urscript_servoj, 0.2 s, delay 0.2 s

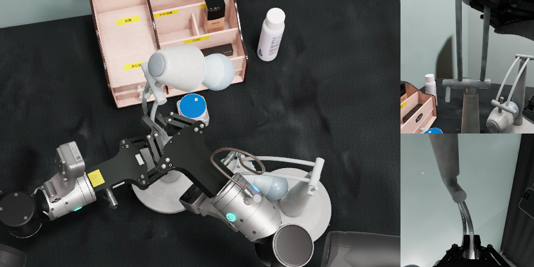R joints 45 38 -78 -112 -132 17 31, 454 87 341, 72 65 25, -68 73 8, 7. L joints -20 38 34 -82 -38 -7 -49, 467 76 157, 36 -93 -13, -93 -36 -1, 30. Camera 181 49 1003, 34 -4 -94, -11 -99 0
servoj([0.7814, 0.6620, -1.3543, -1.9514, -2.3049, 0.2893, 0.5384]) # right
rq_move(230) # right
servoj([-0.3444, 0.6713, 0.5899, -1.4306, -0.6602, -0.1236, -0.8471]) # left
rq_move(149) # left

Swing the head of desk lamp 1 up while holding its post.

servoj([0.7960, 0.6565, -1.3716, -1.9590, -2.3239, 0.2676, 0.5406]) # right
rq_move(241) # right
servoj([-0.3437, 0.6683, 0.5924, -1.4312, -0.6600, -0.1212, -0.8463]) # left
rq_move(192) # left
